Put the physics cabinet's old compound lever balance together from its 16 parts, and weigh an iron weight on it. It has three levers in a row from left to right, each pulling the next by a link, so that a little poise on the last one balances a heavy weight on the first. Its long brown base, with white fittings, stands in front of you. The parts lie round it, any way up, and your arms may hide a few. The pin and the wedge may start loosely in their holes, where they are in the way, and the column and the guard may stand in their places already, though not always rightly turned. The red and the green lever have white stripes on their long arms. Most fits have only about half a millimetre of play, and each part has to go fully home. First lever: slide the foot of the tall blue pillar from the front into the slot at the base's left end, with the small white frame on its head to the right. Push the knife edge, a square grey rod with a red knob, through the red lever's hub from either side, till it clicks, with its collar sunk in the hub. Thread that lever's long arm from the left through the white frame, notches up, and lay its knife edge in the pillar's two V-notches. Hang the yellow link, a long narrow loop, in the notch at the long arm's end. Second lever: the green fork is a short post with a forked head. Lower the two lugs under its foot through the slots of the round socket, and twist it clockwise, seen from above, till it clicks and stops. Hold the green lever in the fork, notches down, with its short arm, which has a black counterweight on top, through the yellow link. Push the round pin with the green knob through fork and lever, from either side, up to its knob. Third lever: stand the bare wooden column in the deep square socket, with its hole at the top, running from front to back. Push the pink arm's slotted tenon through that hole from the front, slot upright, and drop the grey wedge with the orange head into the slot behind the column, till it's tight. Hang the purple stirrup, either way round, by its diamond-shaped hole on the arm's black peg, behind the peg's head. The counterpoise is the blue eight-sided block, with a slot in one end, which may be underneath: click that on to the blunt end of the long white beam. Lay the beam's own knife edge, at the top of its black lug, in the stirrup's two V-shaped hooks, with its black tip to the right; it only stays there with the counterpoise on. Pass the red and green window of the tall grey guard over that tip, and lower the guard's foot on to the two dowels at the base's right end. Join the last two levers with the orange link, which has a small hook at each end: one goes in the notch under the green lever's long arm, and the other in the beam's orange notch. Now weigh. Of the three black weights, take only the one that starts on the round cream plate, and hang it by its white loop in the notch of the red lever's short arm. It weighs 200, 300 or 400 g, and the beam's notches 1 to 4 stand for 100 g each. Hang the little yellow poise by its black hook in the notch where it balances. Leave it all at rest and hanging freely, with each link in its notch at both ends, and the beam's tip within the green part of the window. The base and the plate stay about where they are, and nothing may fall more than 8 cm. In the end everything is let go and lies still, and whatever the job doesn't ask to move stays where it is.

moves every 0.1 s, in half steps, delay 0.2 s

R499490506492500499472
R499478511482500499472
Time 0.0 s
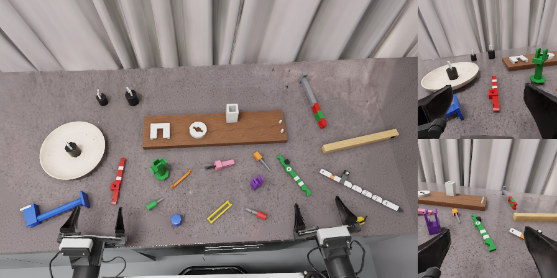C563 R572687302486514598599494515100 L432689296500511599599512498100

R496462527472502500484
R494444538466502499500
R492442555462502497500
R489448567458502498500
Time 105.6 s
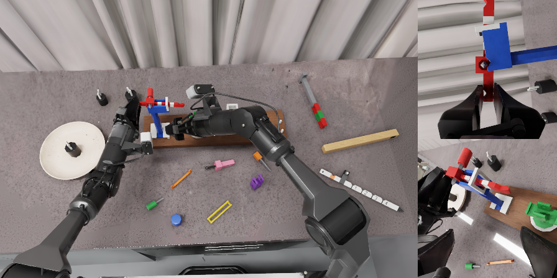C563 R482671347430566527570557543090 L451665360520505598485599498014

L499512498503500488490
L500514497501500492490
L500514497
L500512497
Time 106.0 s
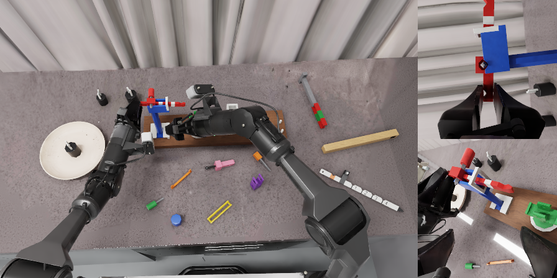C563 R482671347430566527570557543090 L452666360520503598488599499014

L499510496
L499510496
L500510497
L499510498
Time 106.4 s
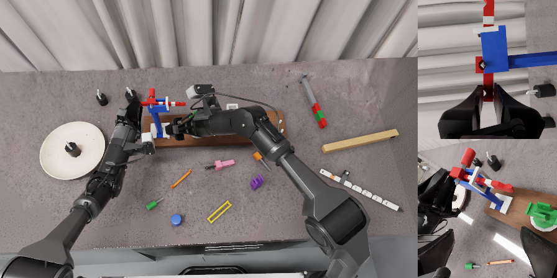C563 R482671347430566527570557543090 L452666360520502598490599500014

L499510498
L499508498
L499508498
L500506500
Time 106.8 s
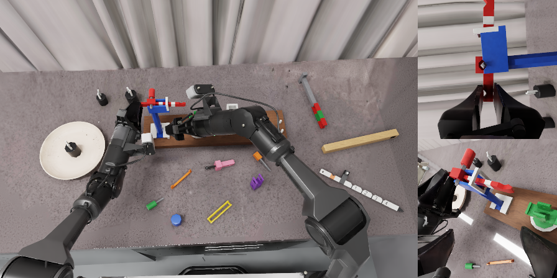C563 R482671347430566527570557543090 L452666360520502598490600500014

L500506500
L500506500
L500506500
L500506500
L500506500
L500504500
L500504500
L500504500
L500504500
L500504500
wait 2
L500500500500500500490
L500498500502502499490
L500498500502502499514
L499498498502502499514
L497496500502500499512
L498484501
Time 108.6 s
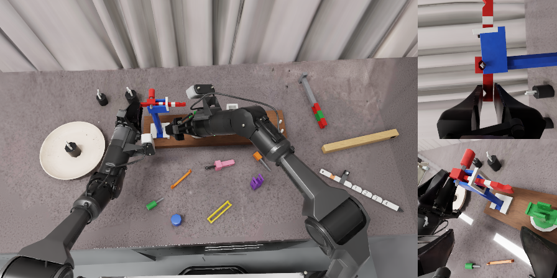C563 R482671347430566527570557543090 L452667360521503598490600499020

L498480501508500497500
L498482501506500498500
L498482501506500498500
L498484501
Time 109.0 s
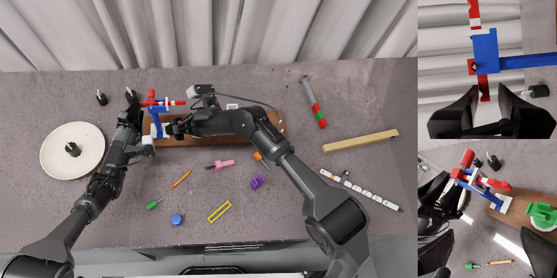C563 R482671347430566527570557543090 L452668360521504598490599498027

L500486500
L500488500
L500492500
L500494500
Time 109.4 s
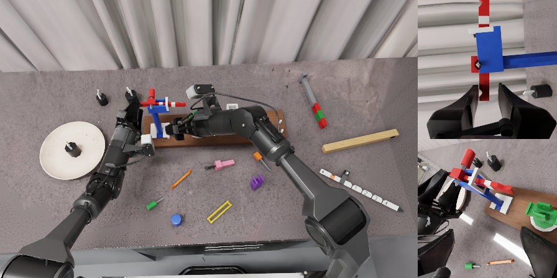C563 R482671347430566527570557543090 L452667360521502598491600500027

L502496499
hold
hold
R498508488493502498460 L498498491
R497516477485506497460 L498500484
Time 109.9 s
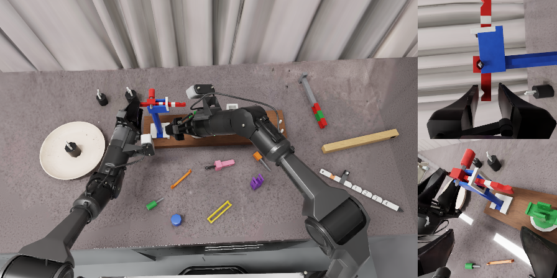C563 R482671347430566527570557543090 L452667360521502598491600500027

R496528457473510496465 L492504468
R497538441465514492485 L491512453
R501544428460516491495 L488514446
R506542424459520490500 L488514446
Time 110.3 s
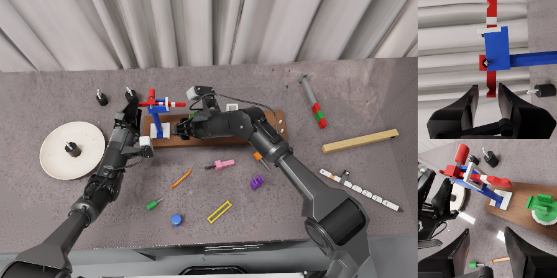C563 R481673345431568525572560535044 L451665357521500598491600502027

R510542423459522487500 L491514463
R513542423460524485500 L495518481
R518544427462526481500 L498520494493500501500
R521546427464526480500 L499522498493500501500
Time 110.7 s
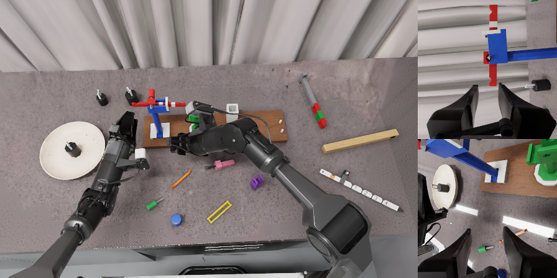C563 R481680333437576516577562512042 L450664350521499598491600503027

R528546429465528479500 L499522498493500501500
R531546430465528479500 L498524501493500501500
R535546431469530476500 L498522501493500501500
R539546433470532475500 L500516500
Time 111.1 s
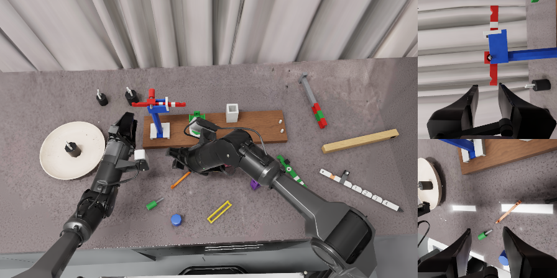C563 R483685322445583511582556487042 L450664349521499598491600503027

R543546435470534472500 L501514502
R547548437472534471500 L501510502
R551548439476536470500 L501504502
R554546442478536469500
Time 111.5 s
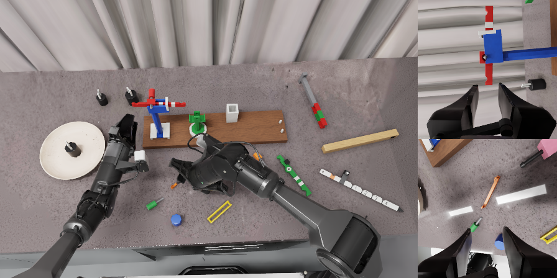C563 R487689311454589506581545463042 L450666349521501598491600501027

R557544447481538466500
R558542451484534467500
R553538463488526472500
R550534470492522473500
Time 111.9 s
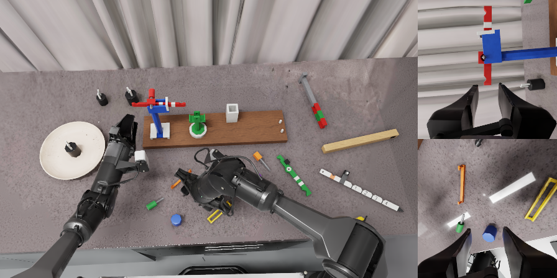C563 R492693302464593505575532442042 L450666349521501598491600501027

R550534476494518474500
R549532479494518474500
R548532483496514475500
R544530485497510477500
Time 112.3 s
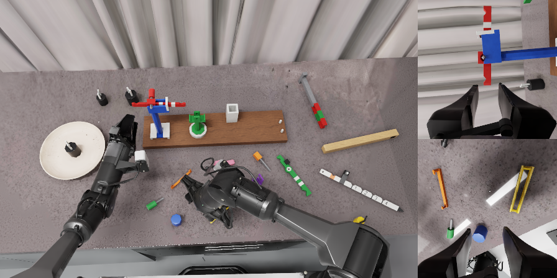C563 R495695297471595505568524431042 L450666349521501598491600501027

R543528486497508477500
R543528486497508477500
R546530487497510474500
R546530487497510474500
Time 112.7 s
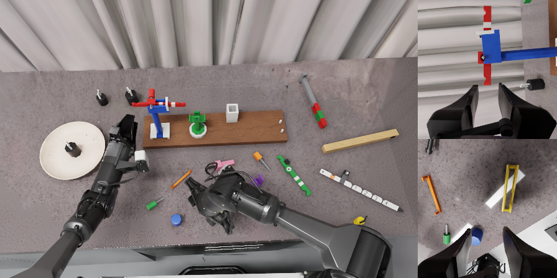C563 R497696295474596505563521425042 L450666349521501598491600500027

R544528491499506476500
R539524495498502478500
R536522497499498480500
R534524498499498480500
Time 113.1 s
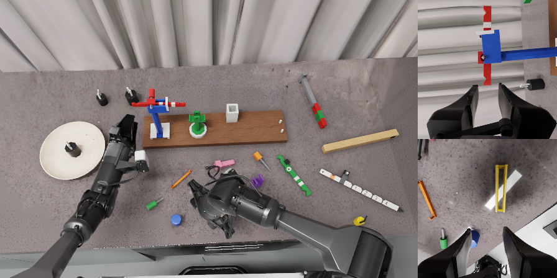C563 R499696293477597506559519422042 L450666349521501598491600500027

R534524498499498480500
R534524498499498480500
R529520498499498483500
R519514498498498488500
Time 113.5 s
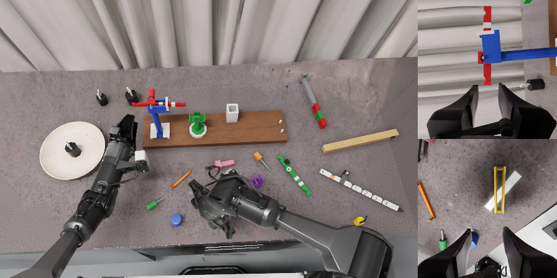C563 R500697293479598506560518422042 L450666349521501598491600500027

R510510500499498493500
R504508499
R502506499
hold
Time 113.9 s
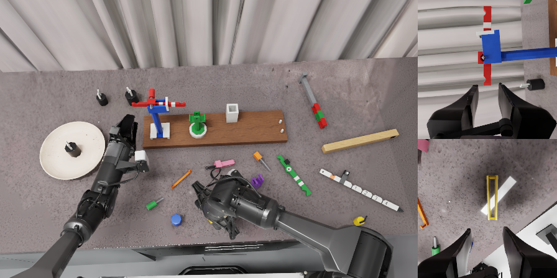C563 R503698293484599506561514422042 L450666349521501598491600500027

hold
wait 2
R500516500499500496500
R500530500498500491500
R502540499496500488500
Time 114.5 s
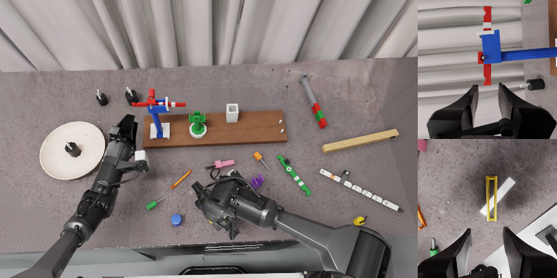C563 R503699293485599505562514422042 L450666349521501598491600500027

R500536500497502490500
R500530500498502491500
R498518501
R500514503500502497500
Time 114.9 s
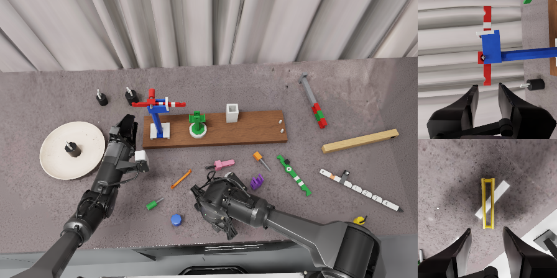C563 R504705292492600503563508423042 L450666349521501598491600500027

R500514503500502497500
R500516503499502496500
R498516501
R498516501499502496500
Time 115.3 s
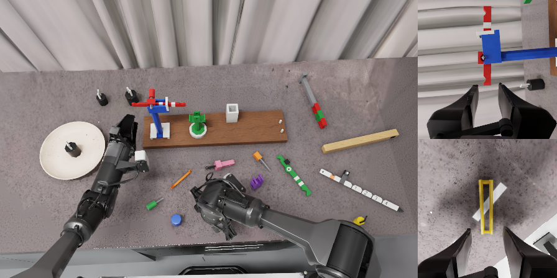C563 R504708292495600502563505422042 L450666349521501598491600500027

R497510502
R497504502
R497498502
R497496502
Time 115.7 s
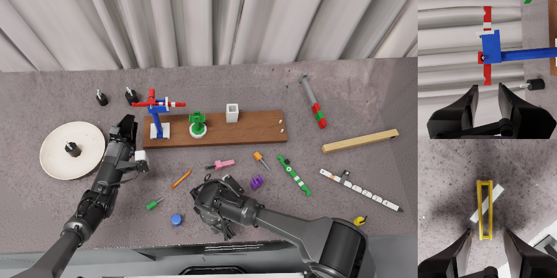C563 R504711292498600501563502422042 L450666349521501598491600500027

R497496502
R497496502
R497496502
R497496502
R497496502
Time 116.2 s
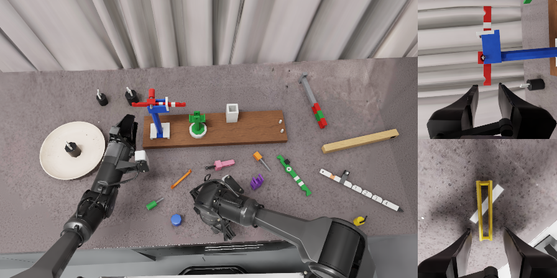C563 R504711292498600501563502422042 L450666349521501598491600500027

R498496501
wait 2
R498498501501500502460
R498498501501500502460
R500498500500500500473
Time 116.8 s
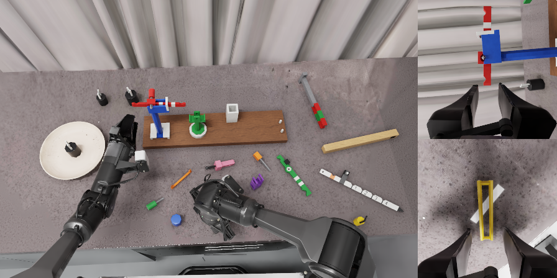C563 R504711292498600501562502422035 L450666349521501598491600500027

R500498500500500500485
R502498499500500500485
R502498499500500500485
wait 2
R500486500505500506490
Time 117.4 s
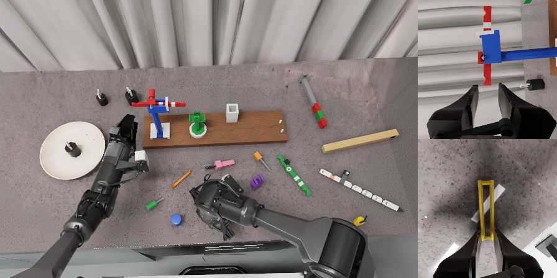C563 R504710292497600502562503422017 L450666349521501598491600500027

R500470500508500514490
R500460500511500520490
R498458501512500521490
R498476501508500514490
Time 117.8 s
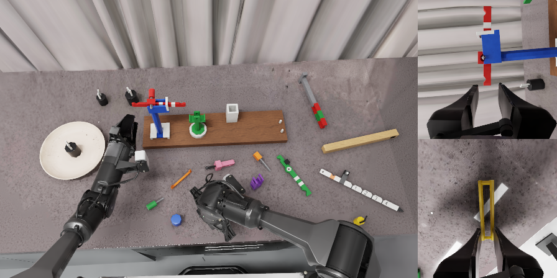C563 R504707292493600505562508422017 L450666349521501598491600500027

R497492502505500506490
R497504502
R497506502
R497506502
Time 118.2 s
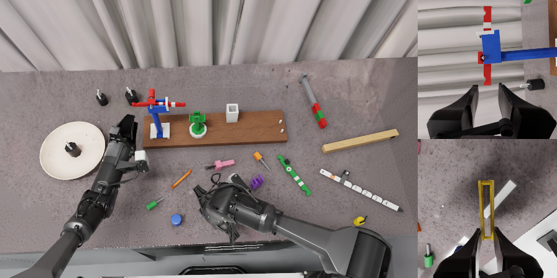C563 R504702292486599509561515422017 L450666349521501598491600500027

R497506502
R497506502
R498506501
R498504501
hold
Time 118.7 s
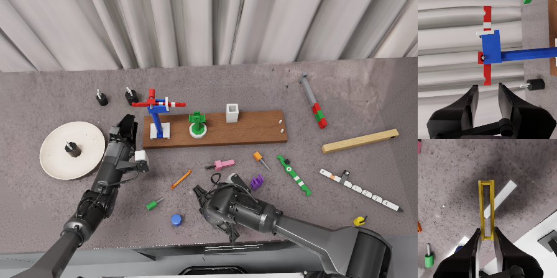C563 R504702293486599509561516422016 L450666349521501598491600500027

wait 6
R494496499495504507490
R488490497492508512490
R475482494486514524490 L509498495495504494500
R465472495479520532490 L518494494490508485500
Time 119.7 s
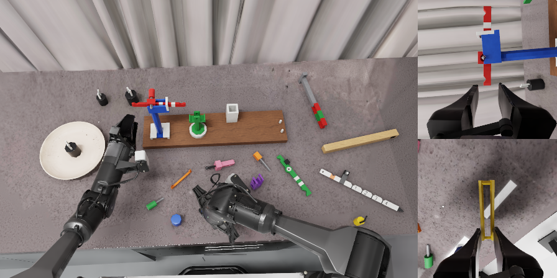C563 R504703292485599508561516422016 L450666349521501598491600500027

R458460498477524539490 L530488486483512475500
R455450498477526541490 L539478479480516468500
R451440503479526545490 L540476473476514463500
R449432507479528547490 L540478471471512460500
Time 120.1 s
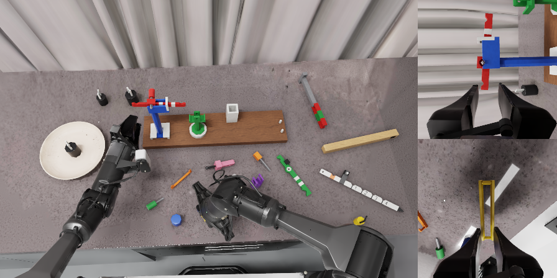C563 R499701292473596501550515415016 L453667348525506597499600494027

R449426513480528549490 L535480467468508459500
R448420515480528549490 L531480465468504459500
R451414521483528549490 L525480465468500459500
R453410524484530551490 L523480464469498458500
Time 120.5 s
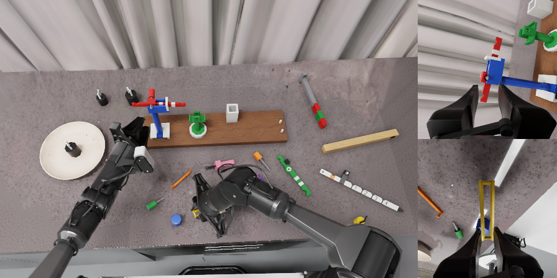C563 R493694293455589496534513407016 L460663343533515593519596478027

R455402530484532551490 L518478465471494457500
R459398535484532554490 L515476465472492458500
R464394539484532554490 L517478464472490458500
R468388543484532554490 L519480462471490457500
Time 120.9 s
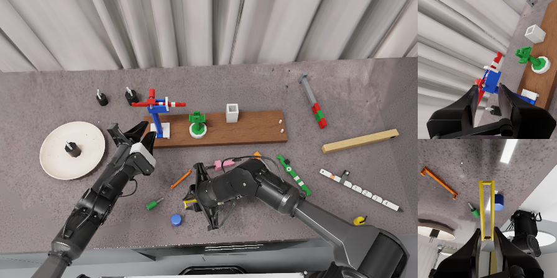C563 R486685297437578498517511402017 L465659337535522591540584464027

R475384545487532554490 L519482462472488456500
R480380549487534554490 L517482464472486456500
R487376551487534554490 L517480466478486459500
R491376553487534554490 L514478469479486461500
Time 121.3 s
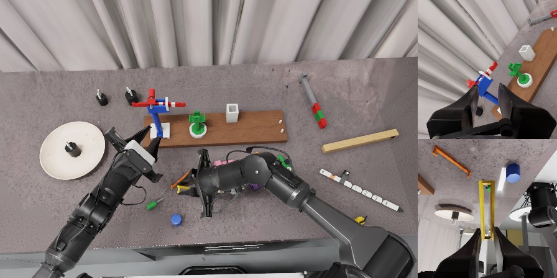C563 R483674303423563504499505400017 L469655331537527589562564455027

R493398539491524543490 L504486479486488473500
R498398540491524543490 L502490480484488474500
R504392543492526545490 L505490478484488474500
R504400538492522542490 L502492483487490480500
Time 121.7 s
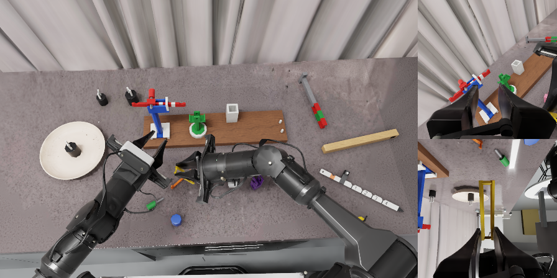C563 R481663311414549513484498401017 L474650326539527588577544453027

R511392540494524543490 L503492485485488478500
R516386543493526546490 L506492482484488477500
R516396536492524542490 L503494485487488480500
R523394538494524543490 L504492486488488479500
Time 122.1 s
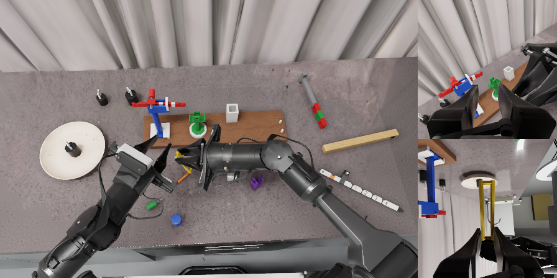C563 R482654317410537522474492404017 L477648322541528587584526452027

R526394536494522543490 L506490488489488480500
R526398536494520541490 L505492491491488482500
R525406529494518538490 L508490494492488481500
R522414521495516535490 L510490497494486482500
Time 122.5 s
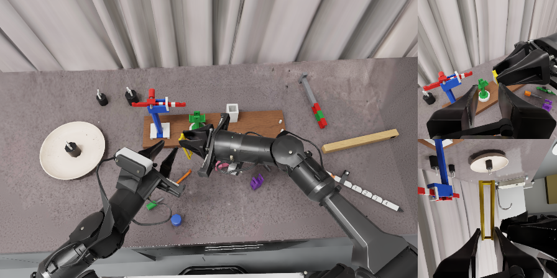C563 R485645324408525532464485408017 L482645318544528585588507453027

R521420517495512532490 L510490500496486485500
R517428509497510528490 L504496505497486492500
R512438503497506522490 L500498513502486499500
R509444498499504518490 L498500520505486503500
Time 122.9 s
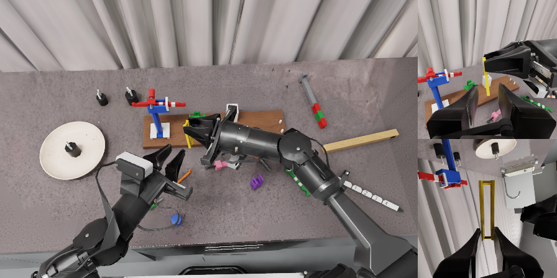C563 R487639328409517538459479411017 L486642314547525585588489454027

R508448497499502518490 L497498522508484507500
R506450495499502518490 L496496524511484507500
R506450495499502518490 L493496523511484507500
R506450495499502518490 L490496523511484507500
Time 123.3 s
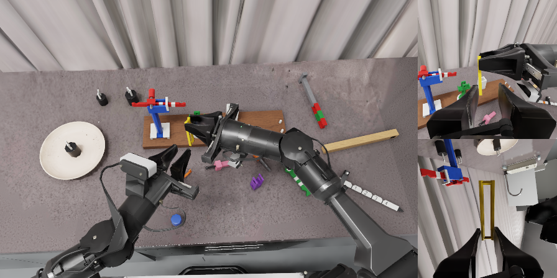C563 R488638329410516540458479412017 L489641314547523585588483455027

R505458496500500516490 L486496521510484510500
R503470498500500510490 L482498522509484511500
R502486499 L476500521508484514500
R499496498 L476502521508484514500
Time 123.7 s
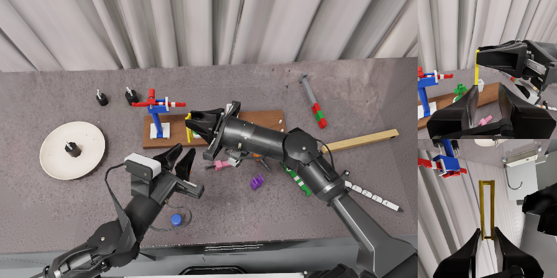C563 R488633329409510541458476412017 L492640314547521586588481456027

L476502521508486514500
L476502521508486514500
L478502517507488512500
L480500513505490509500
